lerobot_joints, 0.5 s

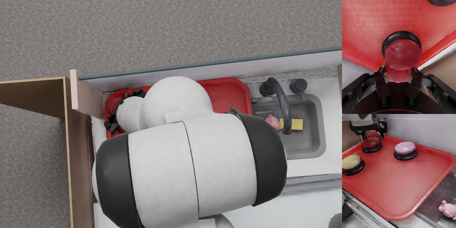R joints -2 19 9 -169 -37 209 130, 320 170 94, 21 36 -91, -74 67 9, 60. Camera 208 23 1112, 9 1 -100, -4 -100 -1
{"j1.pos": -2.2, "j2.pos": 19.2, "j3.pos": 8.9, "j4.pos": -169.4, "j5.pos": -36.8, "j6.pos": 208.7, "j7.pos": 129.8, "grip.pos": 70}

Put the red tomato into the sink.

{"j1.pos": -0.7, "j2.pos": 20.9, "j3.pos": 8.4, "j4.pos": -168.3, "j5.pos": -35.4, "j6.pos": 210.2, "j7.pos": 129.2, "grip.pos": 70}
